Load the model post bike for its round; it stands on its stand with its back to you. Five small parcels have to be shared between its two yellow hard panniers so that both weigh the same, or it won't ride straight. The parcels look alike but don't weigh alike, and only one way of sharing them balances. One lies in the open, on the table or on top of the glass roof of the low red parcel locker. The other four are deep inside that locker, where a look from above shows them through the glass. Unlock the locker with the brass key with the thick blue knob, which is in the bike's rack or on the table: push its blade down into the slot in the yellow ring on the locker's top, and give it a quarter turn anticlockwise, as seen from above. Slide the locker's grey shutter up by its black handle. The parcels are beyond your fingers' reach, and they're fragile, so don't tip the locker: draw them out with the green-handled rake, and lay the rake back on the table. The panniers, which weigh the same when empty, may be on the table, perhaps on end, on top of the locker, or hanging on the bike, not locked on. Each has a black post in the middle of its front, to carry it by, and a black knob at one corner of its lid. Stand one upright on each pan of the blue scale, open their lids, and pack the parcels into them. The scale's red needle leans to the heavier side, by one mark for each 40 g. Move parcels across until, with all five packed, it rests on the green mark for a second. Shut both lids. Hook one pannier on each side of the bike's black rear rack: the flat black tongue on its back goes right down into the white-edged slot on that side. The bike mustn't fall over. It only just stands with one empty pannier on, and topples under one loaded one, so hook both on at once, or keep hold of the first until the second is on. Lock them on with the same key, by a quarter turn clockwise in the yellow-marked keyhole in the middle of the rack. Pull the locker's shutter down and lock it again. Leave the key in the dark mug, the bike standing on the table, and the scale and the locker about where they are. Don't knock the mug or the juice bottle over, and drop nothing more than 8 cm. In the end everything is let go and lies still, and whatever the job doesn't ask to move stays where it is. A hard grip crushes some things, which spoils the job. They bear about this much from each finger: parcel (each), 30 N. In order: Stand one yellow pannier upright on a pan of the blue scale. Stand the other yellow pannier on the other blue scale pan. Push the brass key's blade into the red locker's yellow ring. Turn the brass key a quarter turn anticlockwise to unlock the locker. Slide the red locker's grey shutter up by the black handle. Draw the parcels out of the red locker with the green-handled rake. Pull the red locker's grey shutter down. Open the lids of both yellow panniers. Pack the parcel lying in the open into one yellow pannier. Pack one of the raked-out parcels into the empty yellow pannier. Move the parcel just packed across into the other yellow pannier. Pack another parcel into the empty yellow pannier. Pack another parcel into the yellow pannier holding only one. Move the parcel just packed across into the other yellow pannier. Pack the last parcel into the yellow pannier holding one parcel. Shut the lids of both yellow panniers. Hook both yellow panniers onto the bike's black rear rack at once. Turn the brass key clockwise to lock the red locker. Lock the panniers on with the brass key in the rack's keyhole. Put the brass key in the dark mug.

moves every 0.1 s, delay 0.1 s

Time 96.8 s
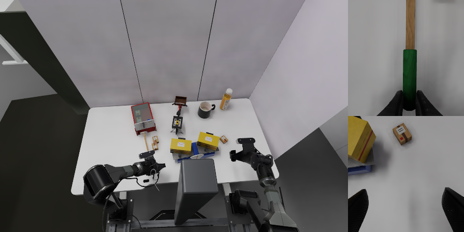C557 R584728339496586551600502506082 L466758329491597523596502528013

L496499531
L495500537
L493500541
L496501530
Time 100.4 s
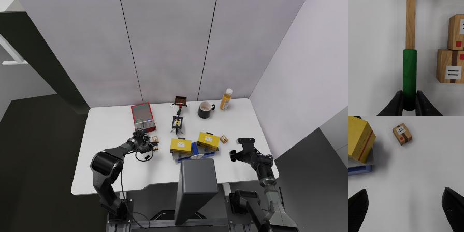C557 R584728339496586551600502506082 L457757355495599514596501528013

L510501472
L510500470
L511500466
L511501459
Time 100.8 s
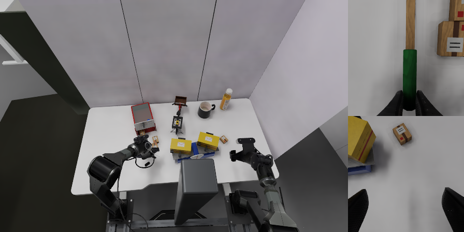C557 R584728339496586551600502506082 L460757345495599514596501528013

L511501458
L510501460499500499490
L509500462
L507499464498500499490
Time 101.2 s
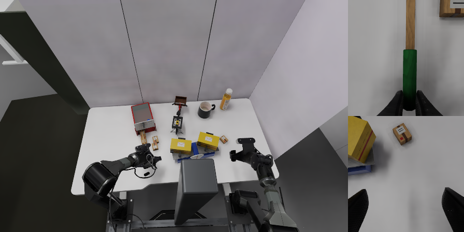C557 R584728339496586551600502506082 L463757332495599514596501527013

L505499468
L503499477
L502499479498500500490
L502499481
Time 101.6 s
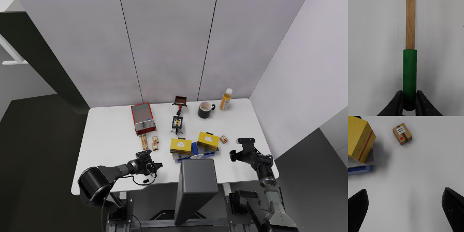C557 R584728339496586551600502506082 L465756325496599515596499527013

L501499481
L500500484
L499500488497500502490
L498501492497500502490
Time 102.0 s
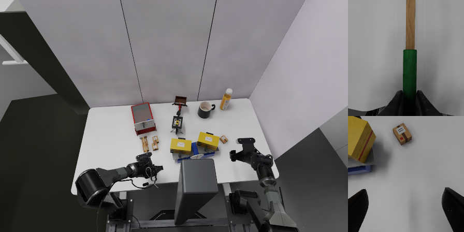C557 R584728339496586551600502506082 L466756321497599515596499527013

L498501493
L499501494
L498499497
L498498500499500501490
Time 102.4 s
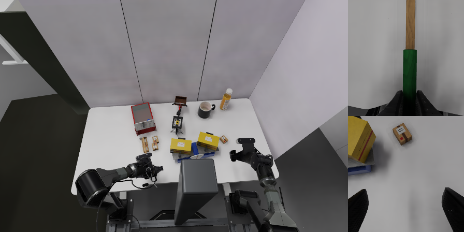C557 R584728339496586551600502506082 L465756320496599514596500527013

L498496504
L499496505
L500494506503500500490
L502492507506500500490
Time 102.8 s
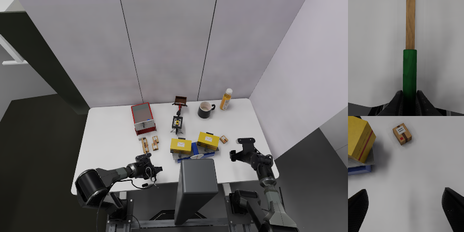C557 R584728339496586551600502506082 L464756320495599513596502527013

L503493506505500500490
L502495505504500500490
L502496504
L502497503
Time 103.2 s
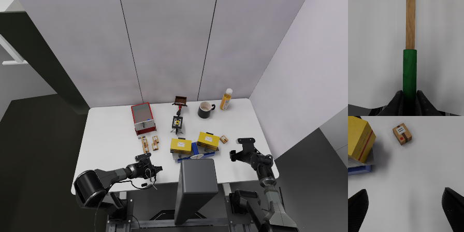C557 R584728339496586551600502506082 L464755321494599516596501528013

L502497503
L502497503
L502498503
L502498502
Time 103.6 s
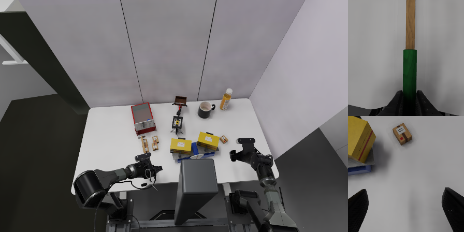C557 R584728339496586551600502506082 L464754321494598517596501527013

L502498502
L501499501
hold
hold
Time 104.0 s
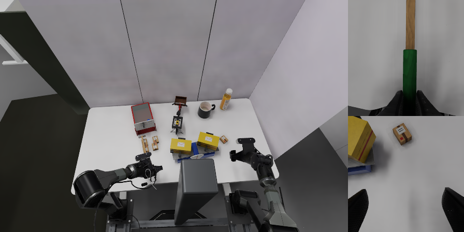C557 R584728339496586551600502506082 L465754322495598517596500527013

hold
L489501492501499501490
L477502485501497501490
L465510485503495502490
L458518489504493503490
L464519495504493502490
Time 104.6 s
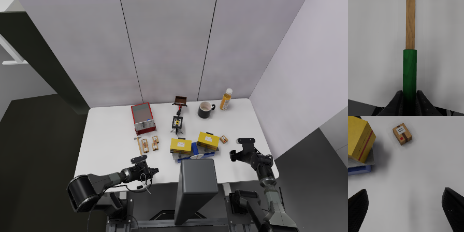C557 R584728339496586551600502506082 L456755317491598520595502531013

L477518510504494501490
L488517521504494500490
L494516524503495500490
L495515520502496501490
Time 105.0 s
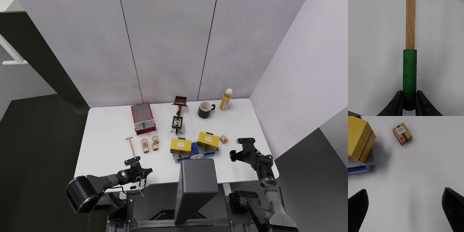C557 R584728339496586551600502506082 L450760322489596525593501538013

L498515514
L501515511
L502514509
L502512507500499499490
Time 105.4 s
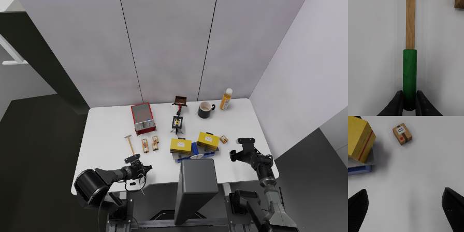C557 R584728339496586551600502506082 L449764326487596526592502539013

L501510505
L501510502
L500511500
L499513499
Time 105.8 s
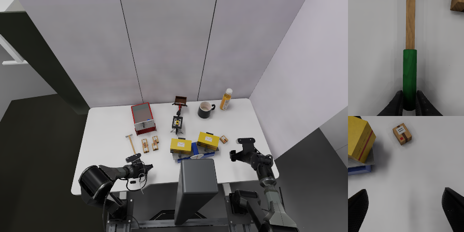C557 R584728339496586551600502506082 L450766328489596527592500539013

L498512498
L498509497
L496507496
L496506495
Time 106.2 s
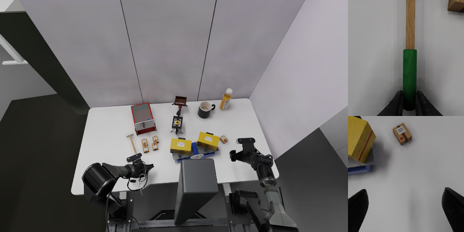C557 R584728339496586551600502506082 L451767329489595528592499539013

L496506495
L496506495
L496505495
L497504496
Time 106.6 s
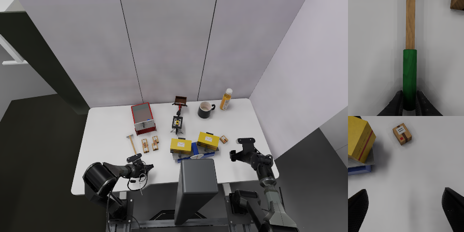C557 R584728339496586551600502506082 L450768328489596527592500539013

L498502498
hold
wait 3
L500500500500500501520
L500500500500500501520
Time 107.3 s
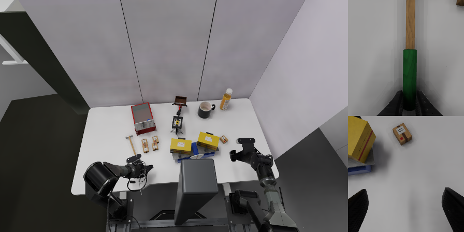C557 R584728339496586551600502506082 L450768328489596526592500540016

L500484499500500501516
L500467499
L503456518503501501500
L507454536506503501500
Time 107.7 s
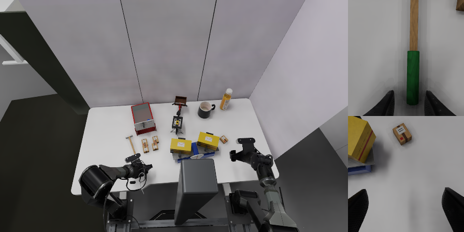C557 R584728339496586551600502506082 L449762328487596526591501541032

L508461546508504501500
L506468546508504502500
L505473544507503502500
L503481532505502502500
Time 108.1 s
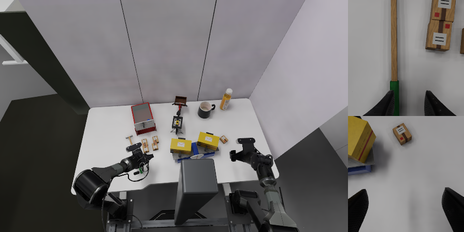C557 R584728339496586551600502506082 L451751343487593534593499538032

L503482532505503502500
L503481534506503503500
L504478541507504503500
L503482532505503502500
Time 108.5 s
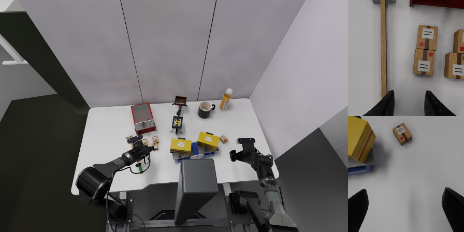C557 R584728339496586551600502506082 L452747353486591540594499535032

L503482533505503502496
L503481535505503503500
L504478541507503503500
L503482532506502502500
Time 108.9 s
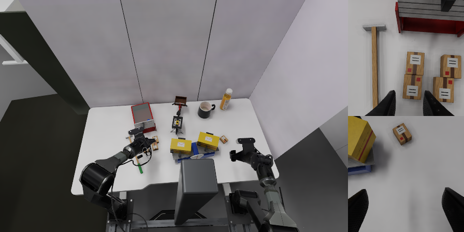C557 R584728339496586551600502506082 L453742364485588545595499532029

L503482530505502502500
L503482529505502502500
L503482530505503502500
L502484527505502502500
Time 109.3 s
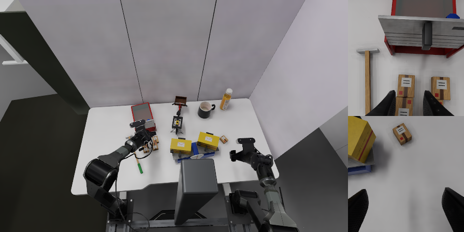C557 R584728339496586551600502506082 L454738373485586549595499530029

L501486522504502502500
L501489515503501501500
L501490512
L501490512502501501500
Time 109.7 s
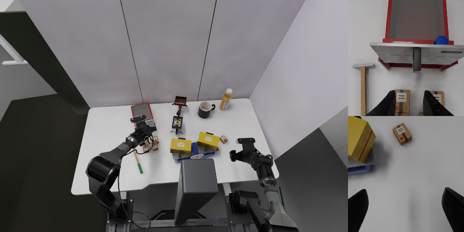C557 R584728339496586551600502506082 L454736379485584552596500529029

L501490512
L501490511502501501500
L501491511
L502491511502501500500
